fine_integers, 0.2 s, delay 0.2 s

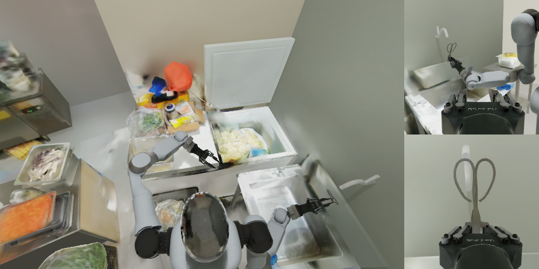R 152 -745 159, 8 -86 51, -99 -11 -3, 19. L 412 -115 210, -62 -76 -19, -76 64 -5, 46. Camera -106 7 1183, 62 -4 -78, -8 -100 -1
15208,-74497,15896,8433,-7944,15304,1854,41202,-11484,21045,7269,-16586,6748,4568

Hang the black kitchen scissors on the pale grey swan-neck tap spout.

15399,-75857,19216,7545,-7581,15479,0,41202,-11484,21044,7258,-16597,6740,4643
